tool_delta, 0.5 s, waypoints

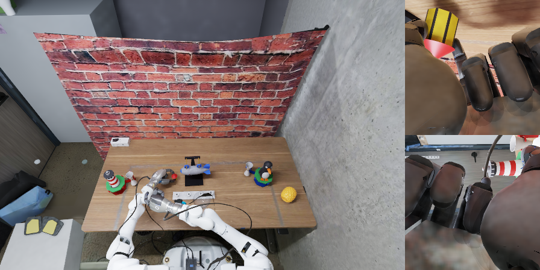R -277 1073 497, -29 29 91, 86 50 11, 49, tips -71 -134 230, -66 -195 230, -30 -140 134, -6 -137 140, 10 -146 127. L -214 1302 725, 62 77 16, -25 0 97, 32, tips -60 150 218, -60 194 219, -28 154 120, -7 157 116, 12 162 110. Camera 1339, -1 76 65, 100 1 0

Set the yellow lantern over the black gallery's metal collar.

R500500500500500500502t500500500i500501500m500500500l500500500 L490500489500500500468t500499500i500500500m500500500
